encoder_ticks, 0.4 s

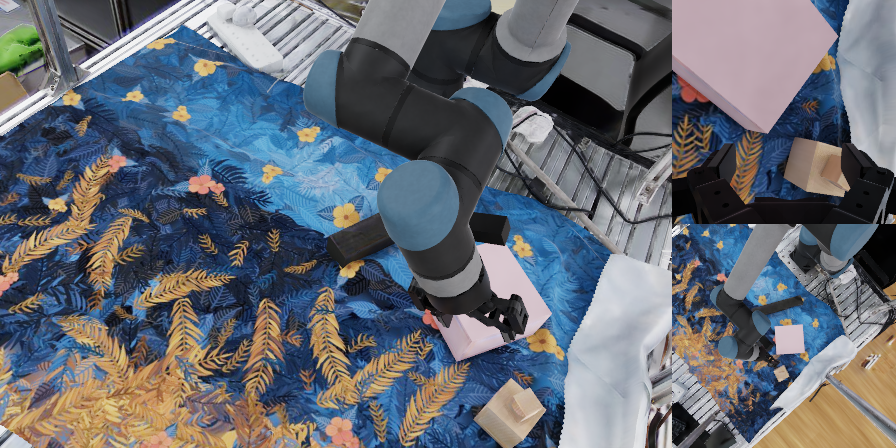R joints -176 -70 106 -111 -63 -185, 484 279 133, -26 44 -86, -3 89 46, 76. Camera 913 215 776, -57 -22 -79, -51 85 13
42,1248,3259,781,1333,-58,76

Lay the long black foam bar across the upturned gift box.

24,1198,3336,726,1285,-13,76
